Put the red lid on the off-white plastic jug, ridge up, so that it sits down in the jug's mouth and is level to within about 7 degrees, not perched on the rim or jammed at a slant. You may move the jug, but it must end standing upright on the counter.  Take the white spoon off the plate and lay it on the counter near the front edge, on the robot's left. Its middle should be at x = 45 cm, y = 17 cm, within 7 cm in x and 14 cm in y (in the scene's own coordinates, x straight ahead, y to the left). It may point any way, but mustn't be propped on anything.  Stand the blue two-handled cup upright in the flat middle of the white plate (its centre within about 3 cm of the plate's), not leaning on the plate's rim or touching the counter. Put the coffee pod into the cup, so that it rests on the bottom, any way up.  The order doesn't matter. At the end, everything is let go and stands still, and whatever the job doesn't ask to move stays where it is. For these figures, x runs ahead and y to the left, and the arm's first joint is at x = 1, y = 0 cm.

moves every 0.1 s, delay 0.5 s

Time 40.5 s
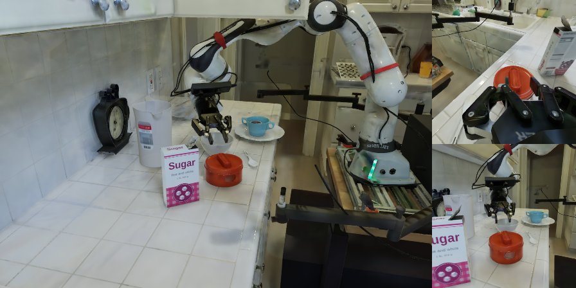C524 R502604485530545416406500466047e584511540

R503514497
R501510499
R500507499
R500506499
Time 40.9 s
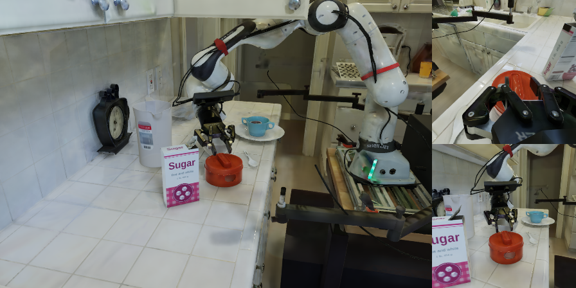C524 R505609476531545416406502467047e583511537

R500505499
R500504499
R500503499
R499501499499500500460
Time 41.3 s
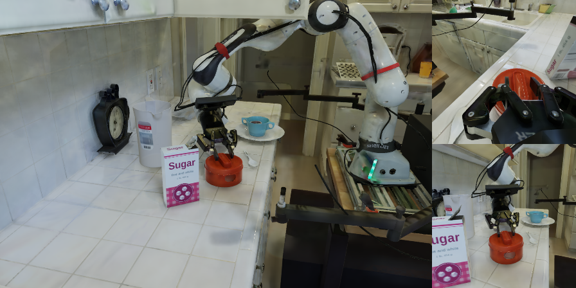C524 R506612475530546416406502467047e583511536

R499499498500500500460
R499499498500500500460
R500499499500500500465
R500499500500500500473
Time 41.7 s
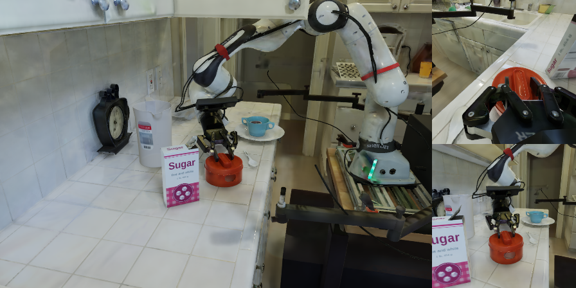C524 R506613475529545416406501467047e583511537

R500499501500500499473
R500499501500500499473
hold
hold
